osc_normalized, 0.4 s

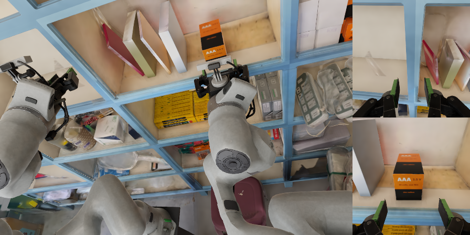R 367 -78 440, 97 13 -21, 14 -99 3, 87. L 259 309 615, 92 20 -33, 22 -98 2, 46. Camera -158 -197 1006, 51 34 -79, 10 -94 -33

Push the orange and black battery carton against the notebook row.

[-0.003, -0.002, -0.001, 0.000, 0.000, 0.000, -1.00, -0.020, 0.101, 0.044, -0.008, 0.048, 0.047, -0.03]
